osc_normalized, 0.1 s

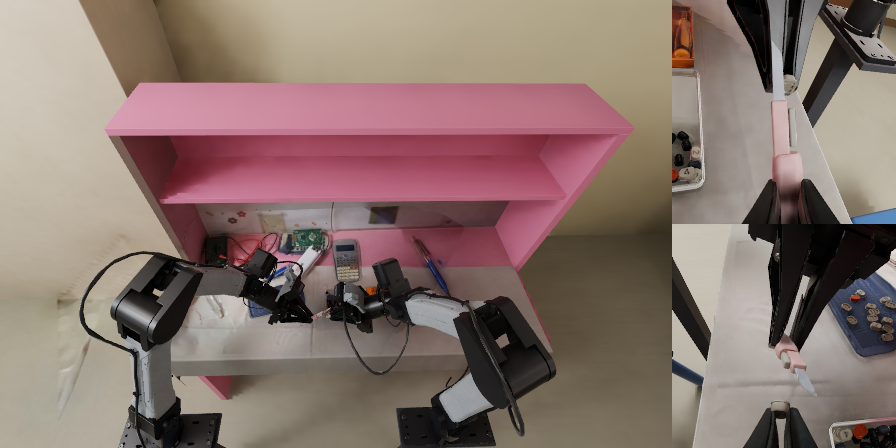R 236 -64 93, 3 86 -51, 100 -4 -1, 7. L 245 5 73, -34 -88 -33, -92 24 31, 11. Camera -127 -44 873, 65 -3 -76, -3 -100 2

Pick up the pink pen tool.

[0.000, 0.000, 0.000, 0.000, 0.000, 0.000, 0.92, -0.004, -0.009, -0.011, 0.000, 0.000, 0.000, 1.00]
